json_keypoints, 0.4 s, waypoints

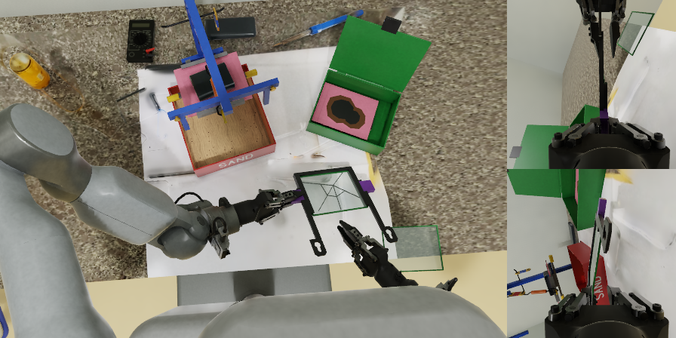R 213 -203 113, 80 52 -31, -39 5 -92, 25. L 293 -119 102, 26 -91 -31, -40 19 -90, 11. Camera 129 1 1044, 24 -2 -97, -7 -100 0
{"right": {"points": [116.7, -264.7, 150.1, 221.3, -204.0, 133.4, 203.9, -201.7, 92.4]}, "left": {"points": [261.9, -9.0, 139.2, 287.0, -115.8, 88.2, 299.4, -121.7, 116.0]}}

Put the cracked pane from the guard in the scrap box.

{"right": {"points": [122.8, -252.7, 150.7, 231.9, -199.4, 138.5, 214.5, -191.3, 98.7]}, "left": {"points": [261.4, -8.1, 138.5, 288.4, -116.0, 92.4, 296.4, -119.8, 110.3]}}
